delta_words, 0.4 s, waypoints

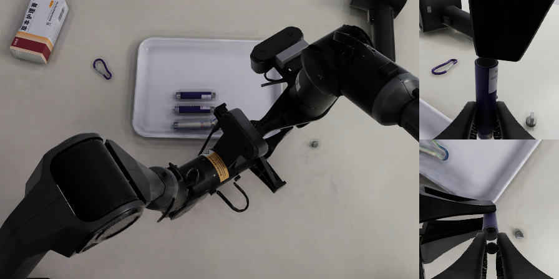R 141 737 299, -6 99 9, 83 0 55, 7. L 129 798 298, 80 23 56, 57 0 -82, 12. Camera 856, 1 94 33, 100 -1 0

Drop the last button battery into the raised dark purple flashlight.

R left 1 up 6 tipaway 0 close 5 L right 0 tipaway 0 close 4
